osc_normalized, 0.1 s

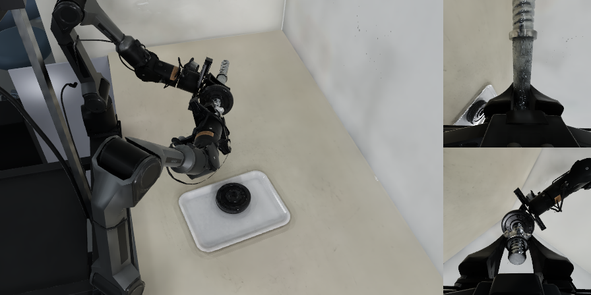R 293 82 223, 35 91 -22, -43 37 82, 46. L 346 191 192, 88 -36 -32, 37 8 93, 22. Camera 98 -745 994, 17 66 -73, 97 -25 0

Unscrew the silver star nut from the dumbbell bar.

[-0.002, 0.001, 0.003, 0.040, 0.128, -0.023, -0.68, 0.000, 0.000, 0.000, 0.000, 0.000, 0.000, 1.00]
